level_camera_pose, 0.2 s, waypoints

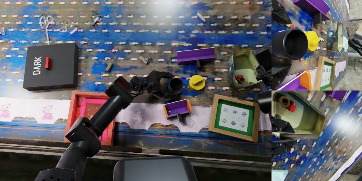R 524 889 368, 25 76 60, 82 -50 28, 18. L 133 998 317, 88 46 6, 7 0 -100, 98. Camera 1015, -8 95 29, 100 8 0
R631722342525576560582450528018 L533749329588546506507500400098

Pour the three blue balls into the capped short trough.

R631725342525576560582450528000 L532748329588546506507500400097
